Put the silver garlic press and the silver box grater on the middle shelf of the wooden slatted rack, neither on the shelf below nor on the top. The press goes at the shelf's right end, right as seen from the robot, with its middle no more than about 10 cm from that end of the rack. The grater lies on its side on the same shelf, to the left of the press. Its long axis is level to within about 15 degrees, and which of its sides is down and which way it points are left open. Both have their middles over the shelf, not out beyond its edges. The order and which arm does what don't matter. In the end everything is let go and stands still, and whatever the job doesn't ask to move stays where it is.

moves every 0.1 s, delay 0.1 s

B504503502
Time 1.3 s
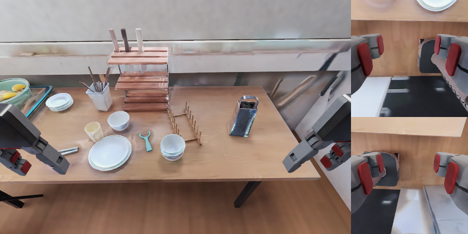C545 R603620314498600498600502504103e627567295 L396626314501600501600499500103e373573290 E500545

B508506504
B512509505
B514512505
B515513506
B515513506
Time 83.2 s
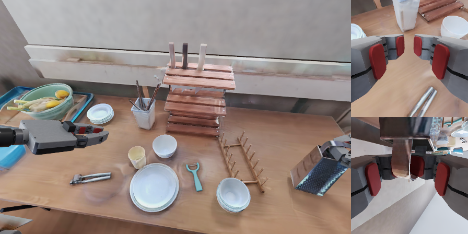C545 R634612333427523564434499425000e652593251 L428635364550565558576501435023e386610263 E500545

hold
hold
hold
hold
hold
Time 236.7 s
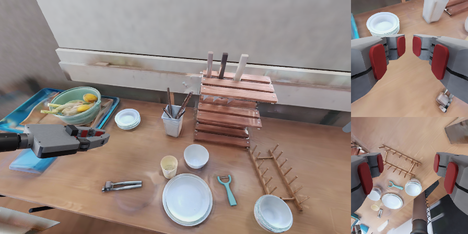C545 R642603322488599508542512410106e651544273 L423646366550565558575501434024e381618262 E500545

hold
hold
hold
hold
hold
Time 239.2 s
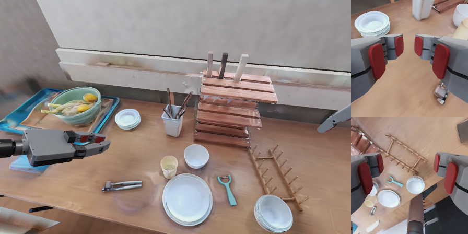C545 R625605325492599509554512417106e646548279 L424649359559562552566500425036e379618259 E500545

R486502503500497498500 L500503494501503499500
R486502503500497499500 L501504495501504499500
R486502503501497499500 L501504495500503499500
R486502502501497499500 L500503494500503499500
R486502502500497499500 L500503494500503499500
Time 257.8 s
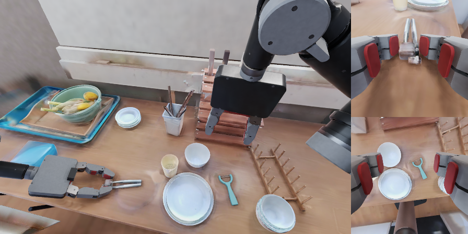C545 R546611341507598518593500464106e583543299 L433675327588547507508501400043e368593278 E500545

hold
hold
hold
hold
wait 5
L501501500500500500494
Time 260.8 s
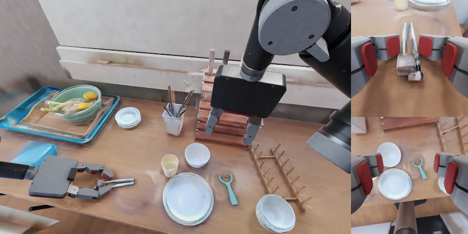C545 R546611341507598518593500464106e583543299 L433676327588547508508502400024e368593278 E500545

L500500500
L500500500
hold
hold
hold
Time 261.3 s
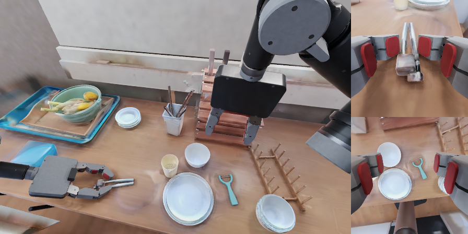C545 R546611341507598518593500464106e583543299 L433676327588547508508502400024e368593278 E500545

hold
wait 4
L500496500
L500492500
L500488500
L500485501e500486496
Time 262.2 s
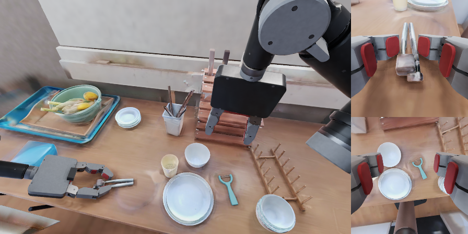C545 R546611340507598518594499465106e583543299 L433674327588548507508501400024e368592278 E500545

L501489500
L500497500e501495497
R500502500 L500498499
R500504500
R500504500
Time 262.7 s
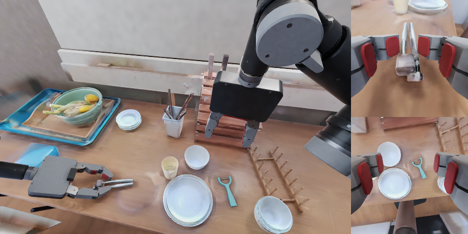C545 R541615344507598518594499465106e578547303 L427677331587548507508501400024e362594281 E500545

R500503500
hold
hold
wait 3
L500496500
L500492500
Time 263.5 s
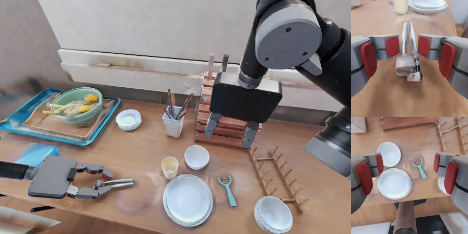C545 R541616344507598518594499465106e578548304 L427677330588548507507501400024e362596280 E500545

L500488503500499500500
L500490502
L500488501500497501500e492523468
L500483507500494501500
L500479514500492500500
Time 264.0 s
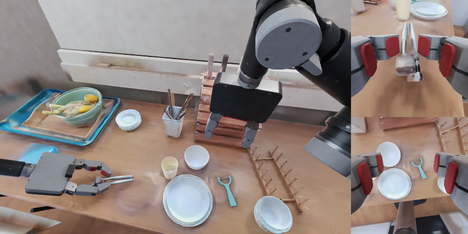C545 R541616344507598518594499465106e578548304 L428669333587548511513501401024e360603270 E500545

L500481518500489500500
L500482522500487500500
L501483521500487500500
L501483522500487501500
L501483522500487501500
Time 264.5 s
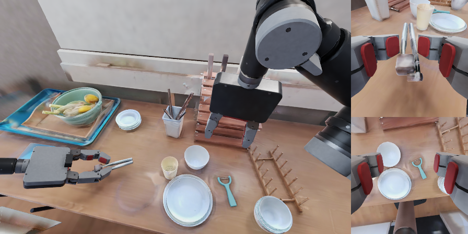C545 R541616344507598518594499465106e578548304 L428660344583548529533500406024e359609258 E500545

L501483523500487500500
L501483523500486500500
L502482523500486500500
L503482522500487500500
L503482522500487500500
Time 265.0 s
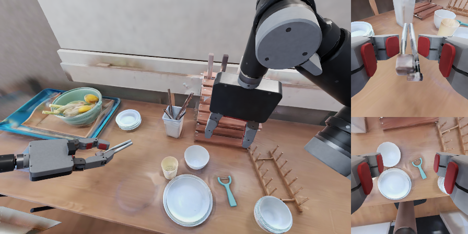C545 R541616344507598518594499465106e578548304 L428650358571549551558500419024e364615250 E500545

L502484520500489500500
L502486518500491500500
L502490512500493500500
L502493507500496500500
L501497503
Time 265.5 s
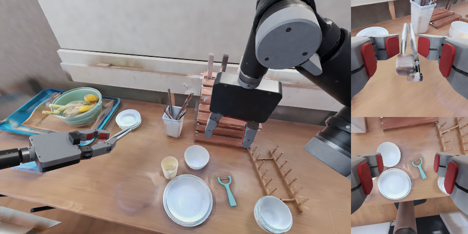C545 R541616344507598518594499465106e578548304 L429645366562550561570500429024e370619250 E500545

Le506502502
Le506502501
hold
hold
hold
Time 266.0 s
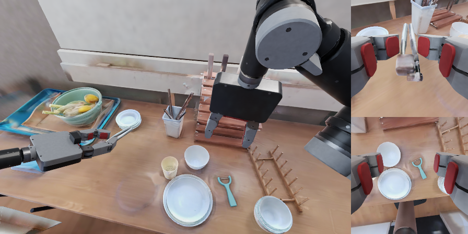C545 R541616344507598518594499465106e579548303 L429644366562550561570499429024e372619250 E500545

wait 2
B500496500
B498491499
B496487498
B495483498
B494482498
B494482498
B493482498
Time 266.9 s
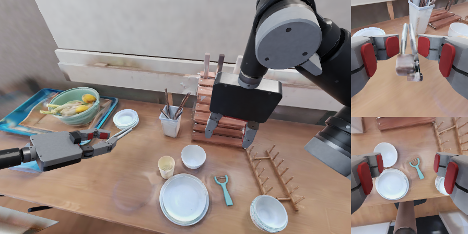C545 R541618337507598518593499464106e578550297 L429646360562550560570499429024e371621244 E500545

B493482498
B493482498
B493481498
B493481498
B493482497
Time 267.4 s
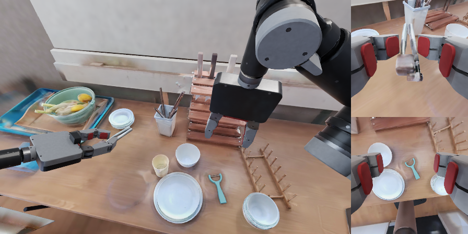C545 R545617339507598518594499466106e583548299 L433645359561550562571499430024e377620242 E500545

B493482497
B493482498
B493482498
B493482498
B493482497
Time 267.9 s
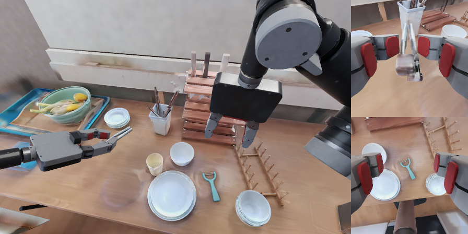C545 R546614339507598518593499464106e582546298 L433642361562550561570499429024e376617245 E500545

B493482498
B493482498
B493482498
B493482497
B493482497
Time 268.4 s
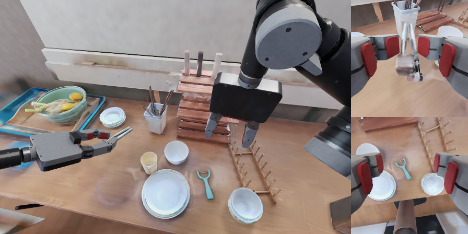C545 R547615340507598518594499465106e584546299 L435643360562550561571499429024e378618244 E500545

B493482497
B493482498
B493482498
B493482498
B493481498
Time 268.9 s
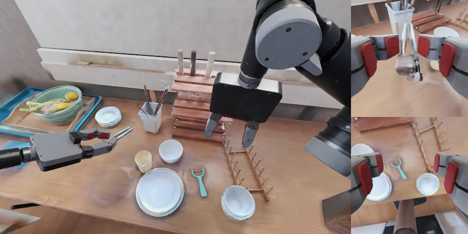C546 R543616341507598518594499465106e580547300 L431644362562550561570499429024e374619246 E500545

B493481498
B493481498
B493482497
B493482497
B493482497
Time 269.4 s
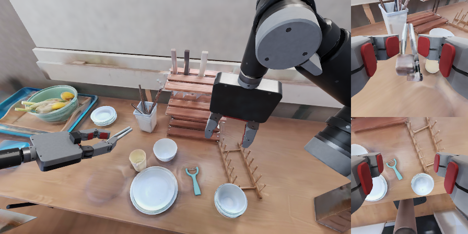C545 R546615342507598518594499466106e583547302 L433643362561550561571499430024e377618246 E500545

B493482498
B493482498
B493482498
B493482498
B493482498
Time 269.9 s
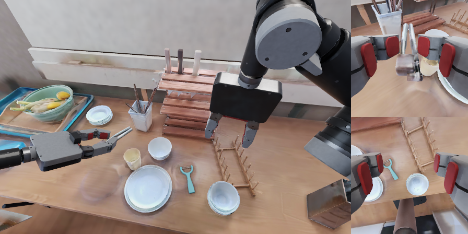C545 R545615336507598518594499465106e582547295 L433643357562550561570499429024e375619241 E500545

B493482498
B493482497
B493482497
B493482498
B493482498
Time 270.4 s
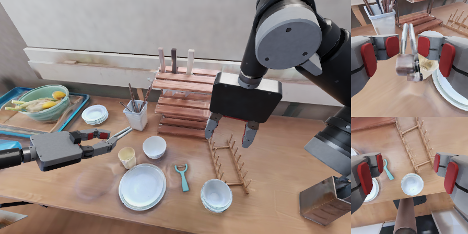C545 R546615340507598518594499466106e583547300 L433643360561550562571499430024e378619243 E500545

B493482498
B493481497
B493481497
B493481498
B493482498
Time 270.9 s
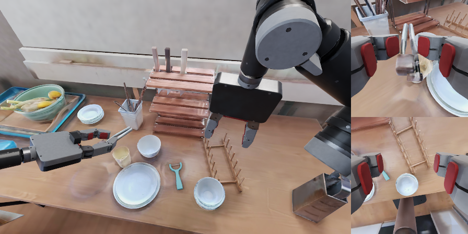C545 R545610336507598518594499465106e582542296 L433638358562550561570499429024e375613242 E500545

B493482498
B493482498
B493482498
B493482497
B493482497
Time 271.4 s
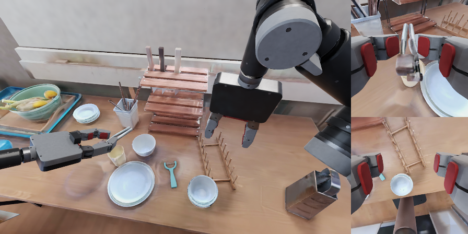C545 R547616339507598518594499465106e584548299 L434644361562550561570499429024e377619245 E500545

B493482497
B493482498
B493482498
B493482498
B493482498
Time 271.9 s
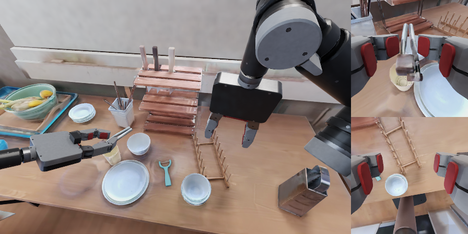C544 R545613340507598518594499466106e583545300 L433641360561550561571499430024e377616244 E500545

B493482498
B493482498
B493482497
B493481497
B493481497
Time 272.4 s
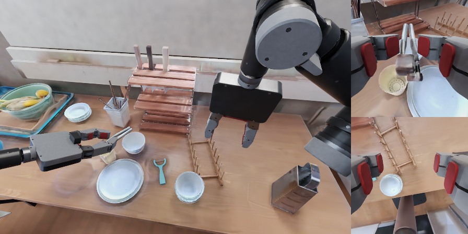C545 R546616338507598518594499465106e583548298 L434644359562550561571499429024e377619243 E500545

B493481498
B493482498
B493482498
B493482498
B493482498
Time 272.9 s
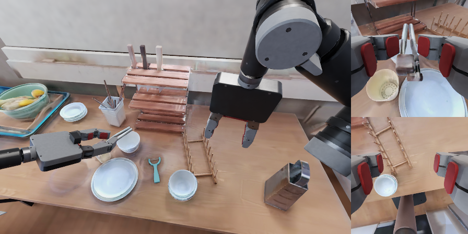C545 R546616340507598518593499465106e583547299 L434644362562550561570499429024e376619246 E500545

B493482498
B493482497
B493482497
B493482497
B493482498
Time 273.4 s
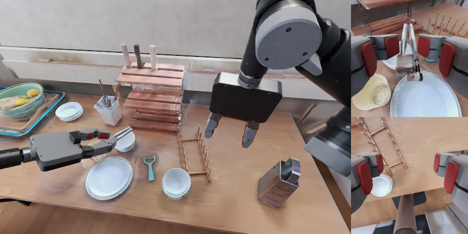C544 R547615343507598518593499464106e584547303 L435643365562550560570499429024e377618250 E500545

B493482498
B493482498
B493481498
B494481498
B494481498
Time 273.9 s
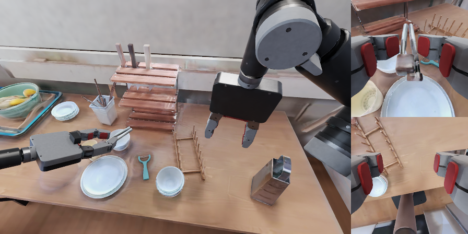C545 R546619335507598518593499464106e583551295 L434647357562550561570499429024e376622242 E500545

B493482497
B493482497
B493482498
B493482498
B493482498
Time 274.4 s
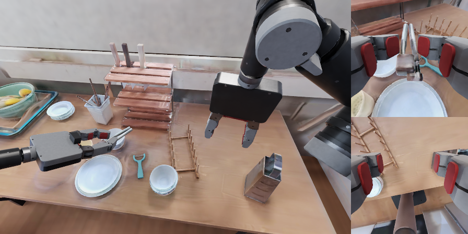C545 R546615341507598518594499465106e583547300 L434643362562550561571499429024e377618246 E500545

B493482497
B493482497
B493482498
B493482498
B493482498
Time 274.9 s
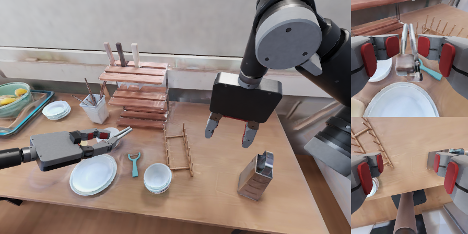C545 R547618344507598518594499465106e584550304 L435646366562550561570499429024e378621250 E500545

B493481497
B493481497
B493481498
B493482498
B493482498
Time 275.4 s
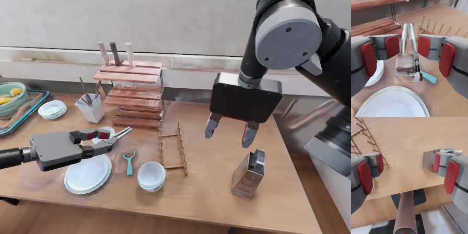C544 R546615341507598518594499465106e584547301 L434643362562550561571499429024e377619246 E500545

B493482498
B493482497
B493482497
B493482498
B493482498
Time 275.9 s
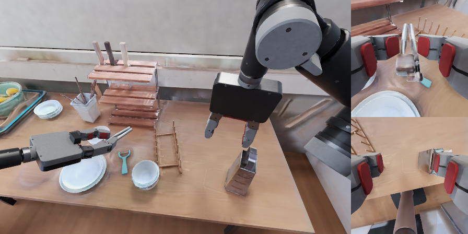C546 R544616334507598518594499465106e581548294 L431644356562550561570499429024e374619240 E500545

B493482498
B493481498
B493481497
B493481497
B493482497
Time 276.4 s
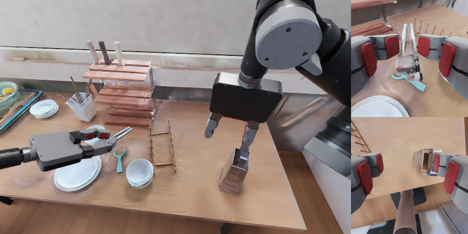C545 R548616337507598518593499464106e585548297 L436644359562550561570499429024e378619244 E500545

B493482498
B494482498
B494482498
B493482498
B493482497
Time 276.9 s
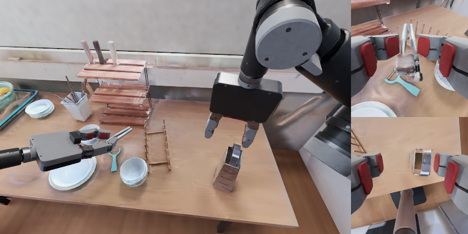C545 R545616341507598518593499464106e581548300 L433644363562550561570499429024e375619247 E500545

B493482498
B493482498
B493481498
B493481497
B495486498
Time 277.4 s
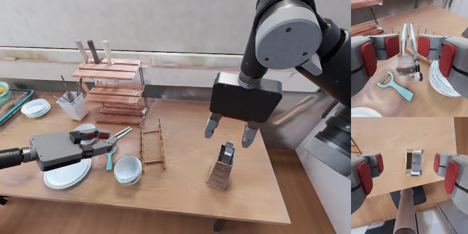C545 R545618338507598518594499465106e582550298 L433646359562550561571499429024e375621243 E500545

B496491499
hold
hold
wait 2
L500497504500498500500
L500495507500495500500
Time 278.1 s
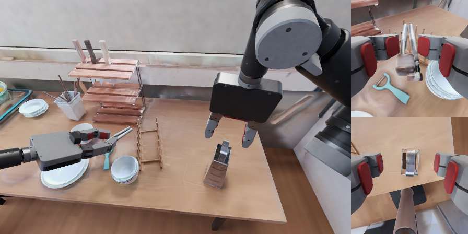C545 R541616340507598518594499465106e578548300 L428644362561550562572500430024e374620246 E500545

L502489513500491500500
L503485518500488500500
L504481521500487500500
L505481522500487500500
L505480523500487500500
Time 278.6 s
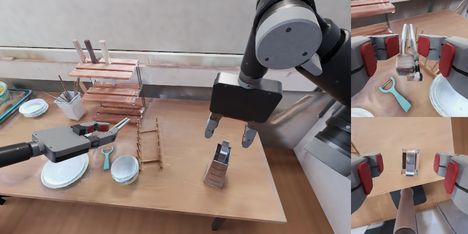C545 R541616340507598518594499465106e578548300 L428637372545551574585500448024e386622250 E500545

L505481523500486500500
L505486519500489500500e538497514
L505491514500493500500
L503494512500494500500
L503493513500493500500
